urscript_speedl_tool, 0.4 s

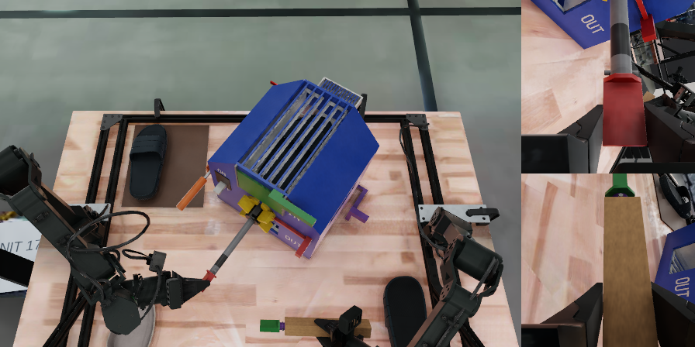R 123 921 60, -68 51 53, 2 -71 70, 28. L -132 861 146, 92 34 21, 38 -88 -28, 26. Camera 1020, -1 90 43, 100 1 0

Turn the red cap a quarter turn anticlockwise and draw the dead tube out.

speedl(in_tool([0.000, 0.000, 0.000, 0.00, 0.00, 0.00]), a=5) # right
rq_move(216) # right
speedl(in_tool([-0.034, 0.001, -0.034, 0.11, -0.01, 0.12]), a=5) # left
rq_move(216) # left
